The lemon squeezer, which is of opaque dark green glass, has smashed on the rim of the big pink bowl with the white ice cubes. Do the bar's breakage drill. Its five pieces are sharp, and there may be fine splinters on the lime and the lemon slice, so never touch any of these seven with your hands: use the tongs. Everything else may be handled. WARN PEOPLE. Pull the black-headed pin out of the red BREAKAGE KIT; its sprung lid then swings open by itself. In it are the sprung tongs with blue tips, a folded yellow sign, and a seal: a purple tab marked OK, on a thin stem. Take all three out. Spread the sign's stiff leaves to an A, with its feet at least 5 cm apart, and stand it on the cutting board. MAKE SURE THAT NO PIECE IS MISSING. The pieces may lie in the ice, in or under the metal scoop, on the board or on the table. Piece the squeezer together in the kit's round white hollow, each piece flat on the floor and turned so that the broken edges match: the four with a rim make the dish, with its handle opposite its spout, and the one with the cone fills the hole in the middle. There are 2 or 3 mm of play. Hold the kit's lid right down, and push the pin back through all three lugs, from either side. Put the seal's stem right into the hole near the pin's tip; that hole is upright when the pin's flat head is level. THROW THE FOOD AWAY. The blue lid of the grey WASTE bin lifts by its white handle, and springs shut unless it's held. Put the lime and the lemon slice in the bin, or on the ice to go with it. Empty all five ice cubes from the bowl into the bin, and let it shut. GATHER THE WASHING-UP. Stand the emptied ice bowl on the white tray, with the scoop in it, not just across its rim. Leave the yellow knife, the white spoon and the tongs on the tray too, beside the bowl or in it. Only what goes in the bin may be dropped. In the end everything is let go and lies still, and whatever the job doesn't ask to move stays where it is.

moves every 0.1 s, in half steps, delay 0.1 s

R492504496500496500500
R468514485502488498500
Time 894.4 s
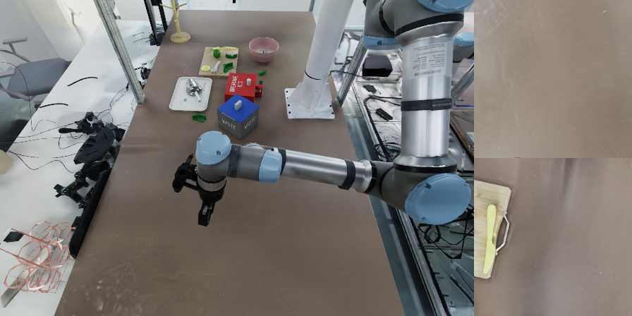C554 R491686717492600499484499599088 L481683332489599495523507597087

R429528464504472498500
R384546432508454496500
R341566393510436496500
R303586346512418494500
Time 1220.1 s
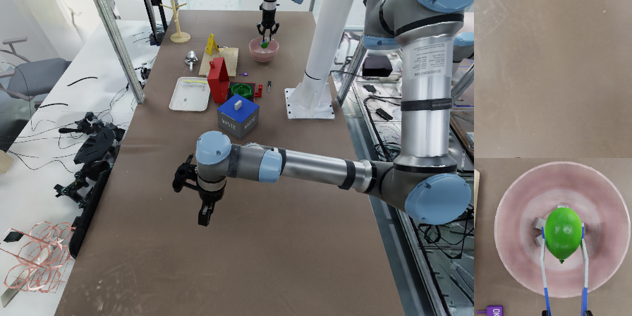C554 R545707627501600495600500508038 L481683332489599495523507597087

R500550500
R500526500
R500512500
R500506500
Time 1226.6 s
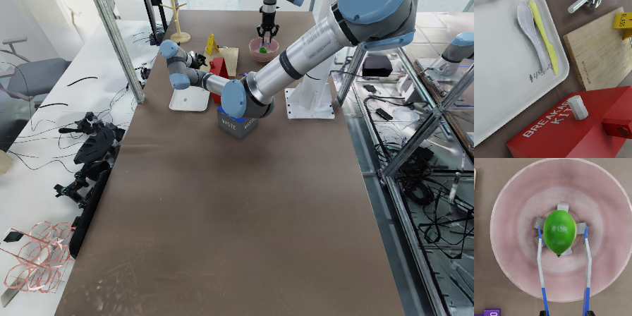C554 R546708627501600495600500508042 L455701536533577555540436566087

L506498510
L504498506
L502498504
L502498504
L502498504
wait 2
L502508510500500500460
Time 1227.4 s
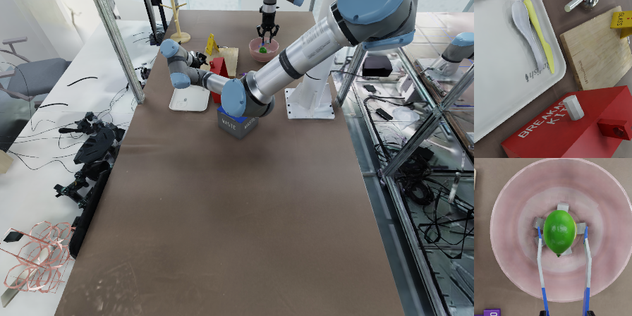C554 R546708627501600495600500508042 L456701537533577555540436565087

L503518518500500500460
L503526526500500500460
L503524522
L503526524500500500460
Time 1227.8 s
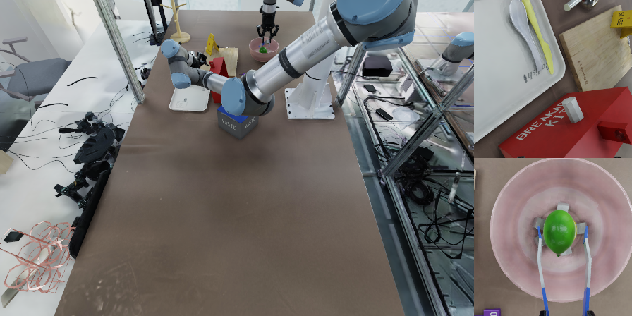C554 R546708627501600495600500508042 L456703539534577555540436565073

L505528526500500500465
L505530528500500500480
L505528528500500500482
L515518522500500500485
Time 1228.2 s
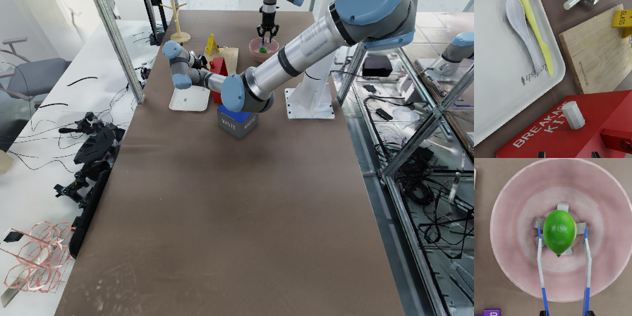C554 R546708627501600495600500508042 L457706542534577555540436565041

L524508513500500500494
L532500507
L538492501
L540490493
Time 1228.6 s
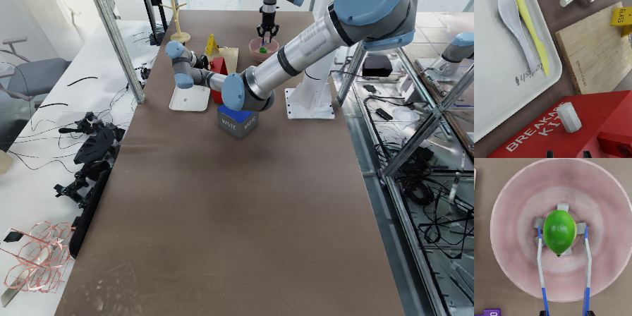C554 R546708627501600495600500508042 L459707545534576555540436565029

L542486493498500500500
L544484491
L544482491
L534486491
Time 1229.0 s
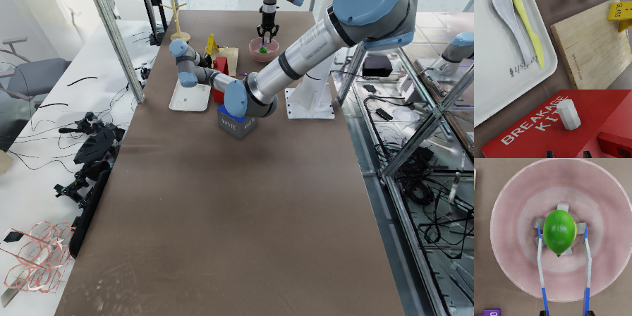C554 R546708627501600495600500508042 L464705545534577555540436565030

L536488491
L536490491498500502500
L540490491
L544490491
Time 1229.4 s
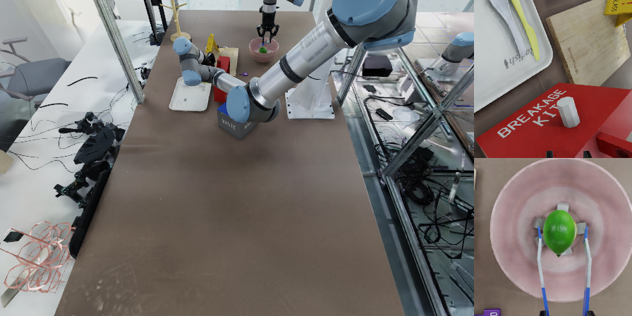C554 R546708627501600495600500508042 L469703544534577554540436566030

L546488491
L536492491
L538494491
L538496491498500500500
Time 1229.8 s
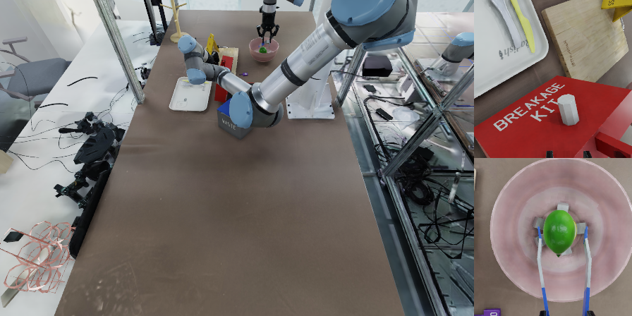C554 R546708627501600495600500508042 L474701544533577554541437566030

L542498491
L546498491
L548498491496500500500
L538498491
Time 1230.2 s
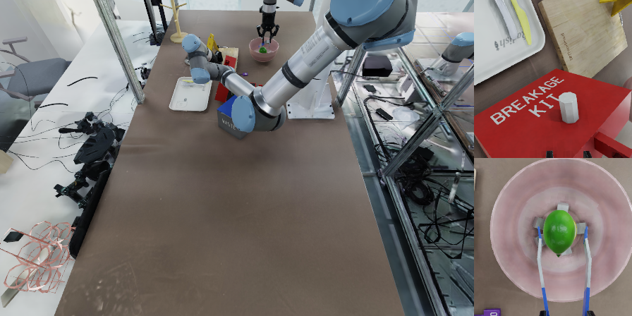C554 R546708627501600495600500508042 L479700543533578554541437566030

L538500491
L540502491
L542504491
L546506491498498502500
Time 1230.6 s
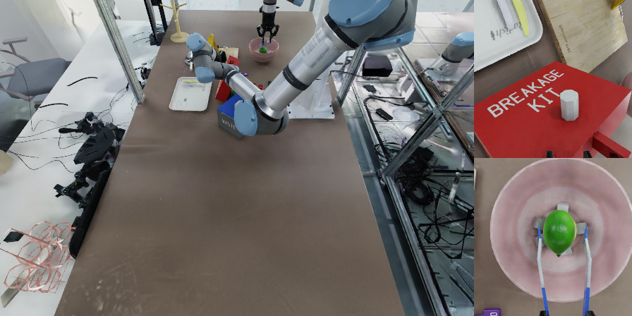C554 R546708627501600495600500508042 L483700542533578553541438567030

L548506491
L538506493
L538508493
L538510491
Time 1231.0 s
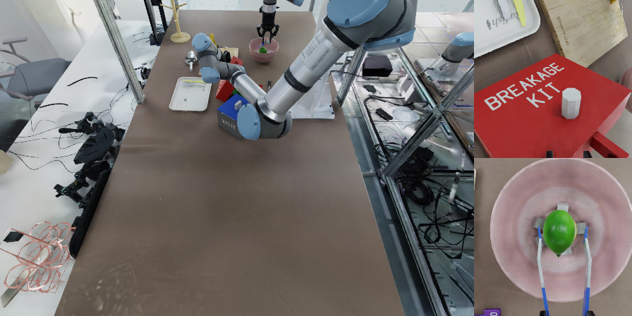C554 R546708627501600495600500508042 L489700542532579552541438567030

L542512491
L546514491
L546514491
L536512491
